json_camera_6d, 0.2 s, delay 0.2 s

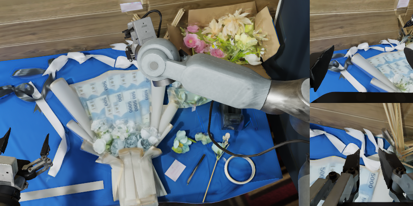R -57 -171 1145, -22 -25 94, 93 -34 13, 25. L -305 70 934, 12 -81 57, 99 11 -4, 92. Camera 1182, 0 -34 -94
{"right": {"position": [-0.057, -0.171, 1.145], "rotation": [-0.285, -0.909, -0.304, 0.933, -0.335, 0.129], "gripper": 0.025}, "left": {"position": [-0.305, 0.070, 0.934], "rotation": [0.031, -0.569, -0.821, 0.993, 0.113, -0.041], "gripper": 0.092}}

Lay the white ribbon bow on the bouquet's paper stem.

{"right": {"position": [-0.064, -0.162, 1.189], "rotation": [-0.287, -0.924, -0.253, 0.938, -0.325, 0.121], "gripper": 0.024}, "left": {"position": [-0.305, 0.070, 0.934], "rotation": [0.031, -0.569, -0.821, 0.993, 0.113, -0.041], "gripper": 0.092}}
